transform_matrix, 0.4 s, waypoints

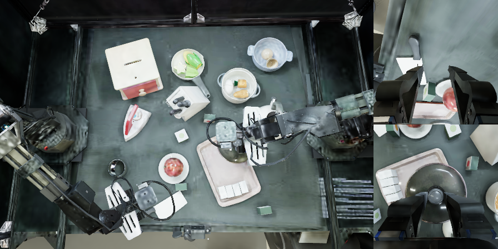R -58 -116 146, 0 32 -95, 100 1 1, 26. L -228 180 65, 16 -30 -94, 88 47 0, 35. Camera -196 25 925, 24 1 -97, -1 -100 -1
right matrix: -0.011 1.000 0.004 -0.058 0.949 0.010 0.316 -0.116 0.316 0.007 -0.949 0.146; gripper: 0.026
left matrix: -0.439 0.884 0.157 -0.228 0.833 0.467 -0.296 0.180 -0.335 0.001 -0.942 0.065; gripper: 0.035

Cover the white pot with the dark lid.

right matrix: 0.006 1.000 0.002 0.098 0.940 -0.006 0.341 -0.139 0.341 0.000 -0.940 0.180; gripper: 0.019
left matrix: -0.438 0.885 0.155 -0.227 0.834 0.465 -0.297 0.180 -0.335 -0.001 -0.942 0.065
